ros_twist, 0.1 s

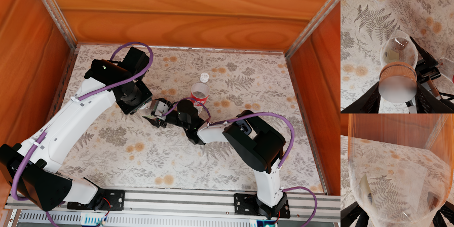R 341 138 84, 36 92 -18, 91 -30 29, 68. L 304 152 200, 26 -11 -96, 60 -76 25, 38. Camera -4 50 779, 43 0 -90, 3 -100 2

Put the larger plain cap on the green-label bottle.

right_twist: {linear: {x: -0.003, y: 0.001, z: -0.003}, angular: {x: 0.02, y: -0.05, z: 0.00}}
right_gripper: {position: 0.057}
left_twist: {linear: {x: 0.000, y: 0.005, z: -0.004}, angular: {x: 0.06, y: -0.02, z: -0.17}}
left_gripper: {position: 0.028}
